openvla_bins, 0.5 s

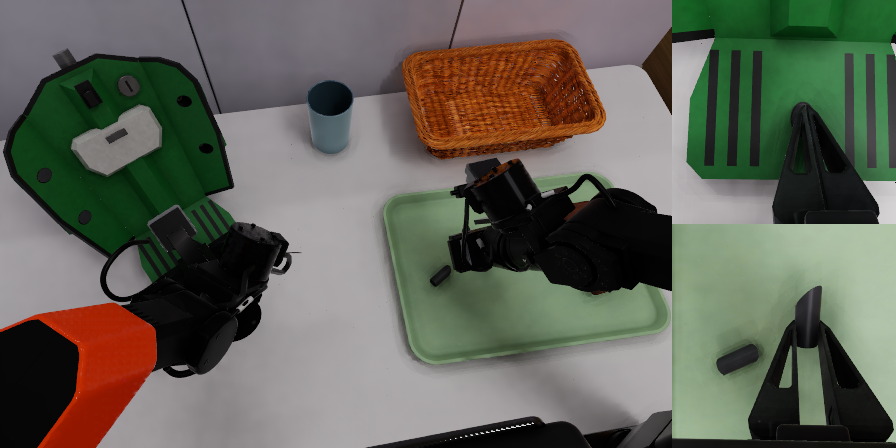R 197 30 679, -13 -2 99, 96 -23 12, 12. L -204 35 676, -52 -38 77, 79 -56 25, 0. Camera 674, 0 -44 -90

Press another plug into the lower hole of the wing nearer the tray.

104 123 107 150 80 75 0 151 137 102 158 189 109 80
